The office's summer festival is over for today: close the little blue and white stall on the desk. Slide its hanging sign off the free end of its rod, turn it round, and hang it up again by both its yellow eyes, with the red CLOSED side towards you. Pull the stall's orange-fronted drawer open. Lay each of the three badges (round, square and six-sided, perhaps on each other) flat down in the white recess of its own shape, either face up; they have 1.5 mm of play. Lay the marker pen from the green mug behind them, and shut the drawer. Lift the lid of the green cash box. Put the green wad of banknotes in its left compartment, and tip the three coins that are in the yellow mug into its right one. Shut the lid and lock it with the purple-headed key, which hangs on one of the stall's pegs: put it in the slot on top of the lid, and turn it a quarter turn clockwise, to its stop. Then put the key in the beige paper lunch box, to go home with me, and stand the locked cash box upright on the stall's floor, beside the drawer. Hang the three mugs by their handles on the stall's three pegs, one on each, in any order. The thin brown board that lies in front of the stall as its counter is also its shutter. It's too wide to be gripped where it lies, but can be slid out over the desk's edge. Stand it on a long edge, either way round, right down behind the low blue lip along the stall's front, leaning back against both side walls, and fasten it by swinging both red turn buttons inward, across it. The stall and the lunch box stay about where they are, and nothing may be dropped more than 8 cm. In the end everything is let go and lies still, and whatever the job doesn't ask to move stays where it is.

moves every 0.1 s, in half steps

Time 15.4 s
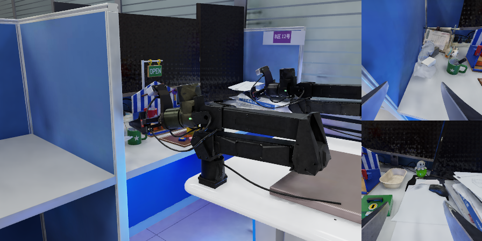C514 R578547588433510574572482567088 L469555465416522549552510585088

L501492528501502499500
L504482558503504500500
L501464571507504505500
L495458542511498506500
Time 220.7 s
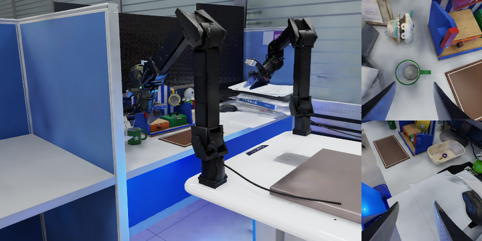C514 R579546602424562482475497597056 L462570513474582551589500546061

L499502496
hold
hold
hold
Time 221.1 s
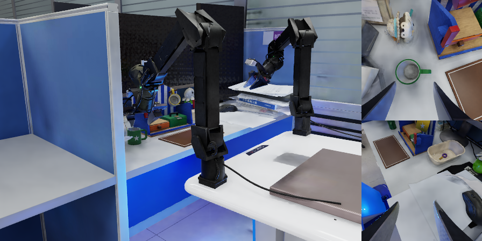C514 R579546602424562482475497597056 L462570512474582550589500545061

hold
hold
hold
L494516508500500500526
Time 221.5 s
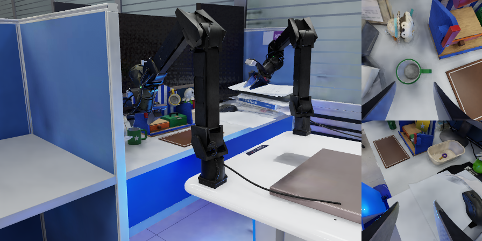C514 R579546602424562482475497597056 L462570512474583550589500545061

L489530515500498500526
L488528516501498501515
L489520515
L492516515
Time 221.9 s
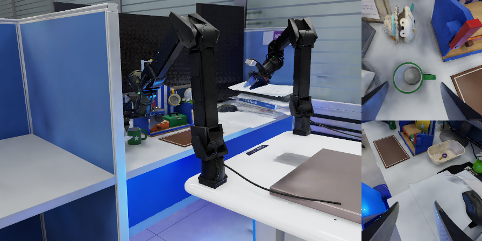C514 R579546602424562482475497597056 L460576514474583549589501546086

L494516514
L497510511
L497506511
L497506511
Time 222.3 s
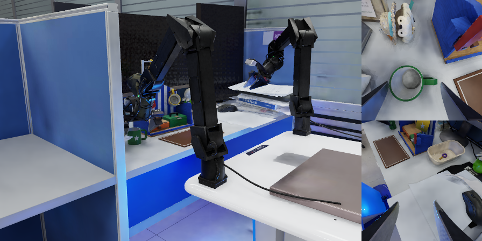C514 R579546602424562482475497597056 L459579516474583549589501546086

L495510512
L495510512
L497508511
L498502507
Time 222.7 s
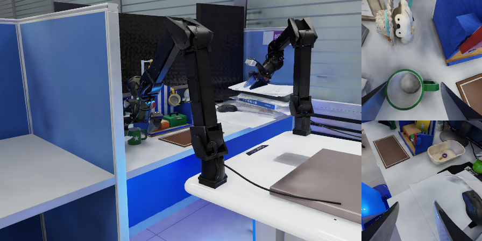C514 R579546602424562482475497597056 L458581517474583549589501546086

L500498506
L500498506
L498498504
L500498503
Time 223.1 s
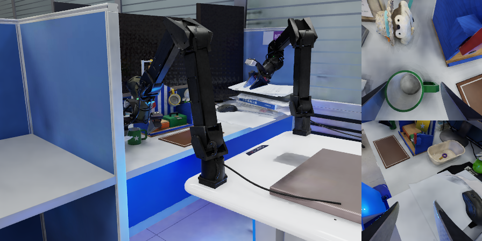C514 R579546602424562482475497597056 L458581517473583549589501546086

hold
L501498501500500500476
L501500501500500500476
L500500500500500500486
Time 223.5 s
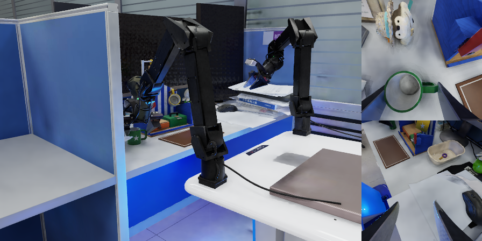C514 R579546602424562482475497597056 L458581518473583550589501546075

L500500500500500500488
L500500500500500500488
L500500500500500500488
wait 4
L504468502503500497490
L511438503505498493490
L532430512514490482490
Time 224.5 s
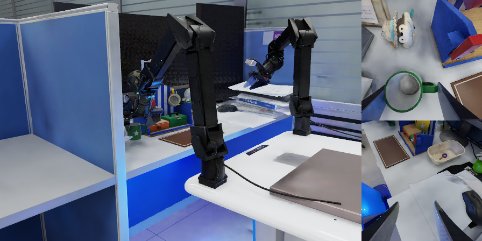C514 R579546602424562482475497597056 L459574518474582551588499548075

L553446517517486471490
L562464522521484463490
L558462526522482462490
L550460533523480463490
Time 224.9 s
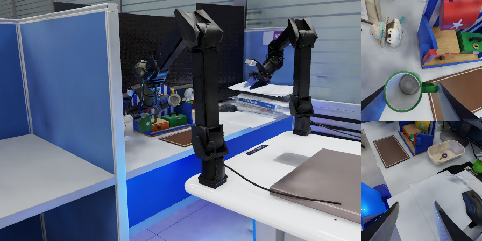C514 R579546602424562482475497597056 L469567523484579558580476555075

L547460535523480463490
L543458539523480463490
L539456543525482465490
L537454548525482465490
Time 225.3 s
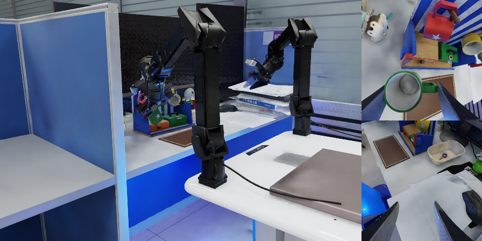C514 R579546602424562482475497597056 L477561530492574567564452560075

L535452549525482465490
L534452550525480465490
L531454550525480465490
L528454553525482465490
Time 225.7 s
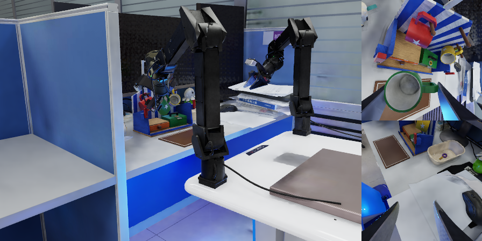C514 R579546602424562482475497597056 L483553538497565576544433560075

L525454555525482465490
L523456559525482465490
L520454562526482463490
L512458562525484467490
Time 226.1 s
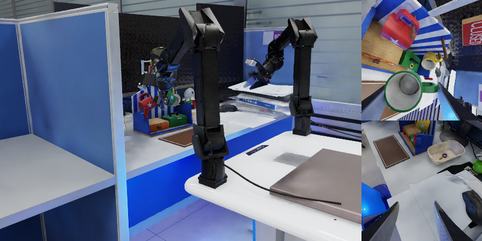C514 R579546602424562482475497597056 L487547549500555584521418553075

L505462554521486473490
L503470546515488478490
L502476533511492485490
L493486525507496493490
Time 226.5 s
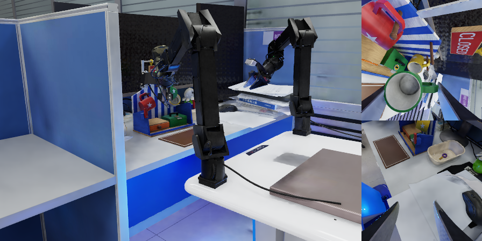C514 R579546602424562482475497597056 L488543557500548588507412548075

L487494522506498498490
L488498519
L488496516
L489492515504500499490
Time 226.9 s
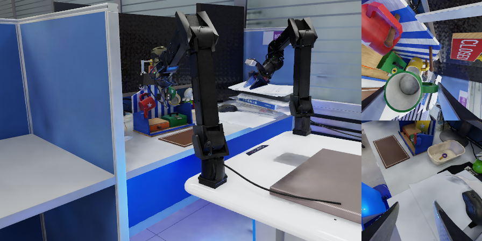C514 R579546602424562482475497597056 L486543560500547588506412547075

L491492516
L491494516
L495494512
L498494507
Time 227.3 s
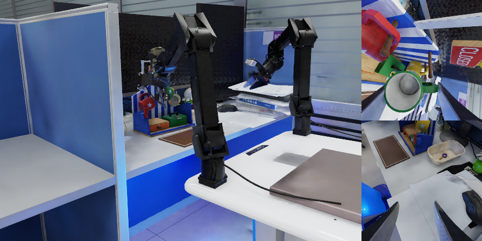C514 R579546602424562482475497597056 L484544562499547588505412547075

L501492504
L503492503
L501492501
L501494501
L500494503
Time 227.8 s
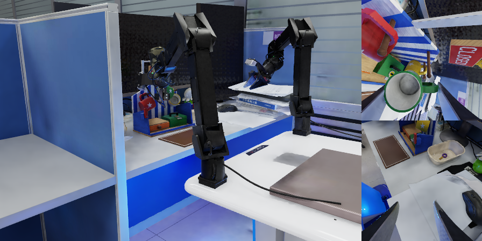C514 R579546602424562482475497597056 L484543562500546589505411546075

hold
hold
hold
hold
L494504505
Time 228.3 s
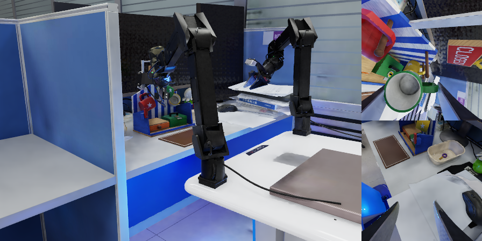C514 R579546602424562482475497597056 L484543562500546589505411546075

L488506513
L482508519
L480508520
L488508513
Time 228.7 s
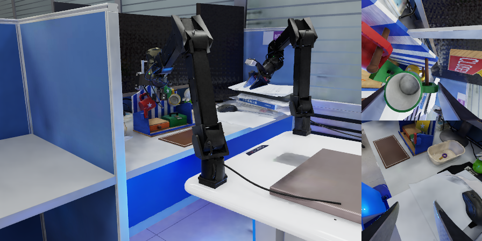C514 R579546602424562482475497597056 L481544566500546589505411546075

L491508511
L494506511
L492506512
L494504508
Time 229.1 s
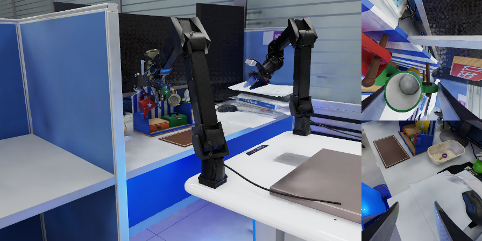C514 R579546602424562482475497597056 L479545568500546589505411546075

L498508507
L501510507
L502510509
L502504506
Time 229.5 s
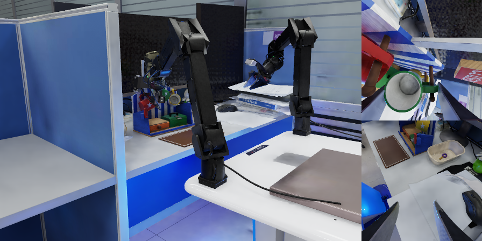C514 R579546602424562482475497597056 L479547569500546589505411546075

L501500504
hold
hold
R489514475508490506494 L500498500500500503514
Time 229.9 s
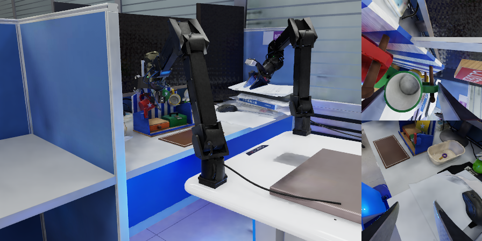C514 R579547601424562482474496597055 L479547569501546589505411546076

R477528451515482514494 L501498501500500503511
R476528449516482515500 L500498500500500503508
R473526452519482518500 L500500500
R470530449520480520500 L497502500
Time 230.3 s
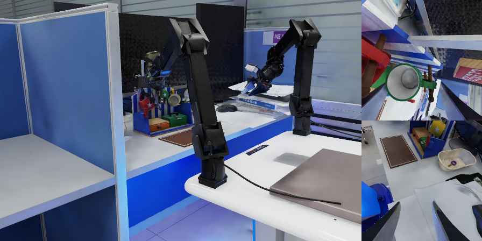C514 R575553591421557478465487593050 L479547569500546589506411546085

R472528453519480518500
R472526453520480517500
R472528447522480518500
R473526452519482518500
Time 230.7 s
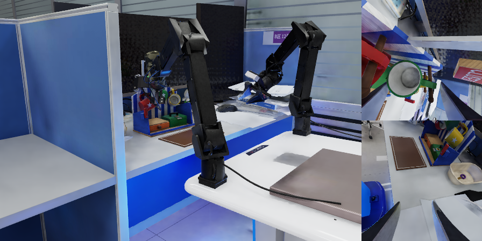C514 R570559580419552473455473585050 L479547569500546589506411546085

R473526454519482518500 L500500494
R470528449520480520500 L501498489
R473526452517482519500 L501496486
R472526453517482519500 L500488479
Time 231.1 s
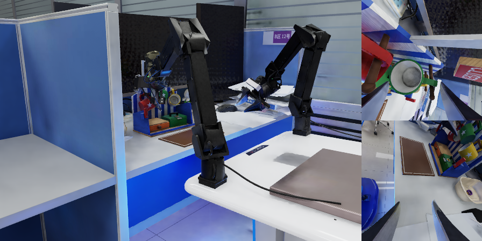C514 R566565570417546468448459575050 L479547568500546589506411546085

R469528447519480521500 L499486474
R472524453516482518500 L500488476
R471524456517484519500 L506490468496504501500
R469526450519482521500 L512492457491506502500
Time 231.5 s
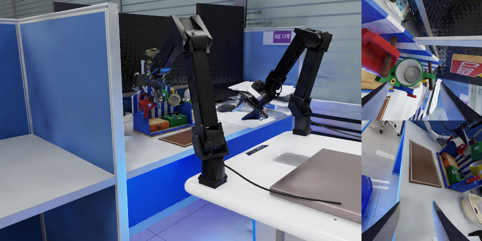C514 R562571560417541462444447564050 L479545563499547588507412547085

R472524453519484518500 L515492457491506505500
R470524457519484518500 L522508467485508510500
R469530453520484520500 L527526476478510514500
R470526457519486518500 L528532480477510513500
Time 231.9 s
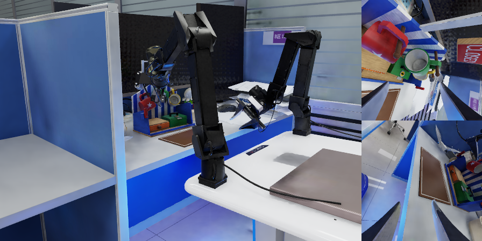C514 R557578549419537454442437551050 L483547557500556583516418555085

R467522457521486521500 L527528482476510516500
R466526453521484521500 L525526483476512518500
R469522456519486521500 L524524484478510517500
R467518457520486522500 L522528483476510516500
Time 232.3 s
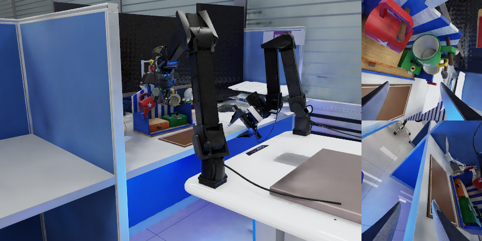C514 R553584540422534448443427537050 L488551555499567575528428564085

R466522450521484524500 L522534483475510517500
R470520454520486522500 L521534487476510516500
R481504479513496518500 L521544487473512518500
R490494498506502510500 L521550487469512522500
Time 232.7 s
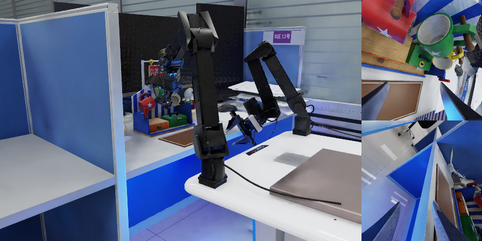C514 R549588532424531444448419526050 L491557553496576564540442571085

R496494504504504504500 L523558487465514523500
R498496504 L521560487463514525500
R498496504 L513564491463514525500
R498498504 L510566494463514525500
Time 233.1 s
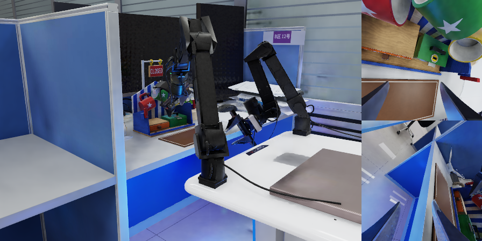C514 R548588533423531445448418526050 L495567552490587548554465576085

R499498501 L507564493465514523500
L506554492470512521500
L502544493475510517500
L499526493484506512500
